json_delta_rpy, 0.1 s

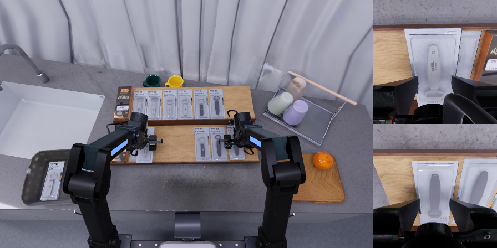R 413 -209 67, 26 0 -96, -2 100 -1, 52. L 385 189 106, 25 -1 -97, 0 100 -2, 49. Camera -5 -6 1035, 47 2 -88, 1 -100 -1

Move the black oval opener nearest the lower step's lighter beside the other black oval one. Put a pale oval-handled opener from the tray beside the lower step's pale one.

{"right": {"grip": 0.13}, "left": {"position": {"x": 2.0, "y": -5.4, "z": -1.2}, "grip": 0.08}}
